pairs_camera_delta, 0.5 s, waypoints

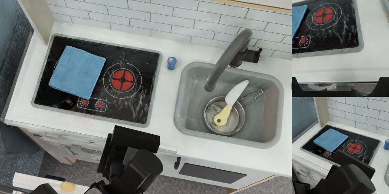R -58 138 881, -1 -47 88, 96 25 15, 47. Camera 905, 0 -33 -95

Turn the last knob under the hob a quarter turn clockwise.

position x=-3 y=-1 z=+9 rotation rx=-0.3 ry=-0.3 rz=+0.1 grip=-1
